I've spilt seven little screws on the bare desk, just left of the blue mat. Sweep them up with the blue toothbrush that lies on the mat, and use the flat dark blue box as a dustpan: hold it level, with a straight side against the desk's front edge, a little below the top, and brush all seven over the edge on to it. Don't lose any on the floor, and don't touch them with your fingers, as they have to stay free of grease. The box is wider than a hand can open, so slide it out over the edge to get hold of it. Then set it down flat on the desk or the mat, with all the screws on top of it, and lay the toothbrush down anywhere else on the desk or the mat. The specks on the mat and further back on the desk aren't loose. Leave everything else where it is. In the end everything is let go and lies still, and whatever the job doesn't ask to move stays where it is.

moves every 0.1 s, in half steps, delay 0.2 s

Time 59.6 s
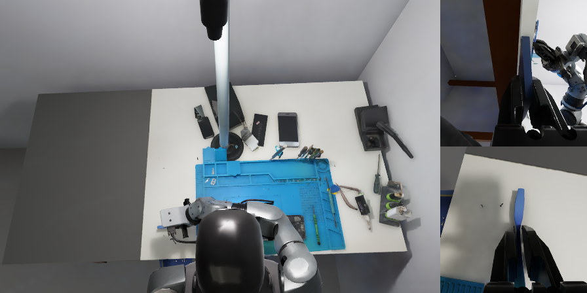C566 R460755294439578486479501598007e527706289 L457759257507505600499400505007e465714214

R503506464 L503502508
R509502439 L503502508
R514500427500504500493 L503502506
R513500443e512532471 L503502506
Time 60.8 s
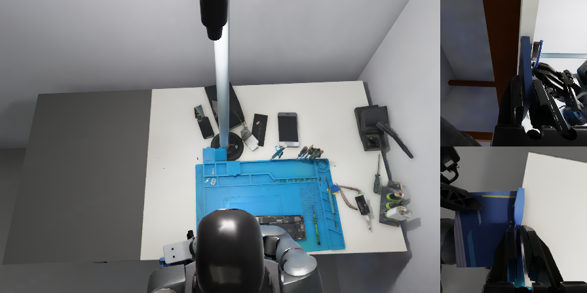C566 R463755269439578484475500597007e530715279 L457759257507505600499400505007e465714214

R541464535 L503502506
R552472542 L503502506
R534478527 L503502506
R526478520 L503502506
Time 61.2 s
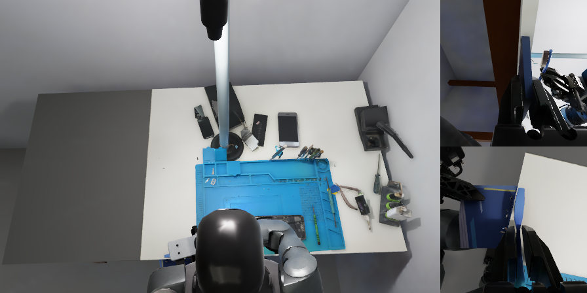C566 R470750276441579485475500597007e534713283 L457759257507505600499400505007e465714214

R524480518 L503502508
R524482522 L503502508
R519484516 L503502506
R515486513 L503502506
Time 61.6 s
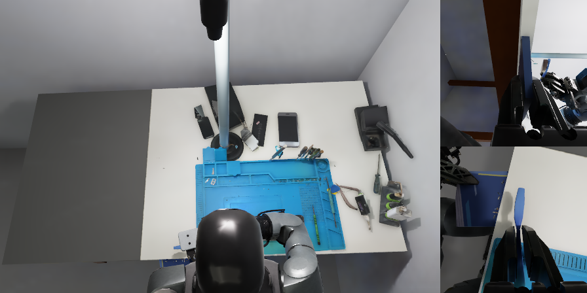C566 R475748280440578484474500597007e541711286 L457759257507505600499400505007e465714214

R511488511 L503502506
R509490509 L503502508
R509492509 L503502506
R509492507 L503502508
